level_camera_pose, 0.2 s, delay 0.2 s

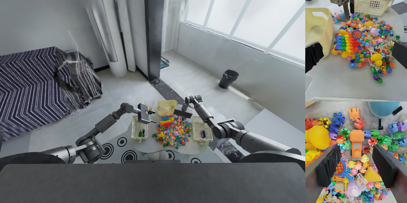R 282 945 549, 0 100 0, 95 0 -32, 43. L 15 807 486, 76 65 8, 11 0 -99, 92. Base. Camera 1029, 0 77 64, 100 0 0
R570736387500600500595500468043 L504702372576565508511500401092 B500500500

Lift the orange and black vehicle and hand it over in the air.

R571746387500600500594500466042 L504702372576565508511499401092
